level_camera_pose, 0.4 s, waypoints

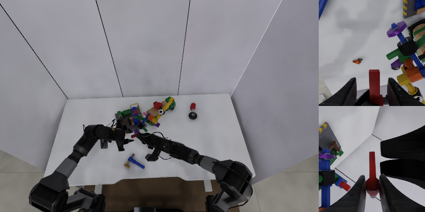R -99 824 378, -79 37 48, -53 -81 -25, 15. L -148 826 376, 51 81 28, -14 -24 96, 36. Camera 1071, 0 83 56, 100 1 0
R475706344421537548447419475015 L463707344551581528486476596036

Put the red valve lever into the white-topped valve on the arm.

R486703346431545557451413509000 L464705349547584528529456585037
